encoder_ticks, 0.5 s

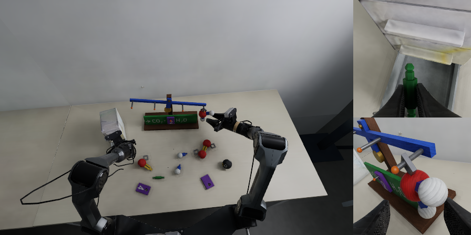R joints -18 123 -61 -79 -66 53, 466 -242 134, 63 74 -22, 67 -67 -32, 59. L joints -24 112 -52 64 40 -106, 377 280 63, 47 46 -76, 54 -83 -17, 14. Camera -87 -25 983, 56 -3 -83, -9 -100 -3
1844,3445,1352,1152,1295,2651,59,1776,3324,1460,2779,2498,846,14

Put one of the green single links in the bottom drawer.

1844,3445,1352,1152,1295,2651,59,1774,3334,1462,2791,2502,826,29
